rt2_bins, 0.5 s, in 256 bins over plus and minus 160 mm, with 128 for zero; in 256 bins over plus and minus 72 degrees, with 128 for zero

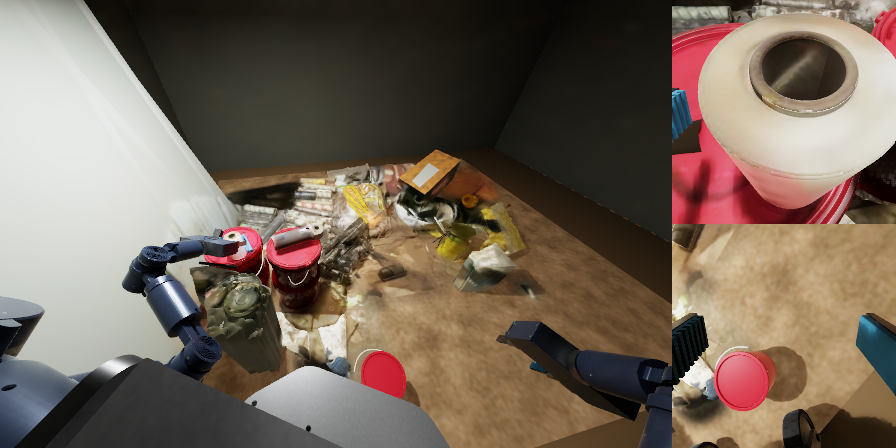R 449 -332 132, 43 5 -90, -40 -89 -24, 74. L 582 589 80, 78 6 -62, 9 -100 1, 92. Base. Head 18 42. Camera 146 26 695, 71 23 -66, 31 -95 1

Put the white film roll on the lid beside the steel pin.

0 128 128 128 128 128 128 50 129 128 127 128 128 128 64 128 128 128 128 128
